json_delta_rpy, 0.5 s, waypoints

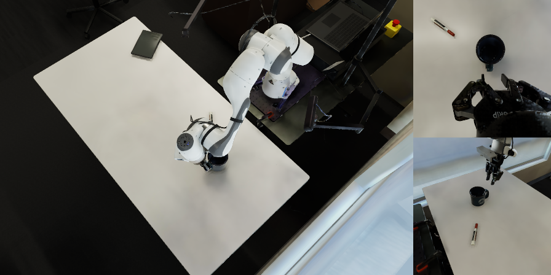R 628 101 140, -25 2 -97, 7 100 0, 53. Camera 1013 548 1587, -30 -33 -89, -74 67 0

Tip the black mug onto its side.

{"arm": {"position": {"x": -6.7, "y": -0.2, "z": -26.4}, "rotation": {"roll": -0.3, "pitch": 3.5, "yaw": 0.4}}}
